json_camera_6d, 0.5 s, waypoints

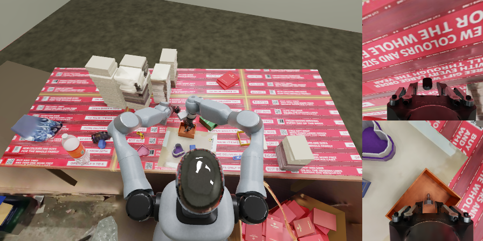R 38 63 1379, -12 51 85, -48 -78 41, 26. L -27 -93 1489, 31 -14 94, -91 -33 25, 40. Camera 1192, -2 -56 -83
{"right": {"position": [0.038, 0.063, 1.379], "rotation": [-0.871, 0.358, -0.337, -0.477, -0.779, 0.406], "gripper": 0.026}, "left": {"position": [-0.027, -0.093, 1.489], "rotation": [-0.273, 0.935, 0.227, -0.912, -0.326, 0.247], "gripper": 0.040}}

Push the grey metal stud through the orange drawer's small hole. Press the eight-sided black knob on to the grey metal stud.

{"right": {"position": [0.038, 0.062, 1.379], "rotation": [-0.871, 0.357, -0.337, -0.477, -0.780, 0.406], "gripper": 0.000}, "left": {"position": [-0.028, -0.093, 1.489], "rotation": [-0.273, 0.935, 0.228, -0.914, -0.326, 0.242], "gripper": 0.000}}
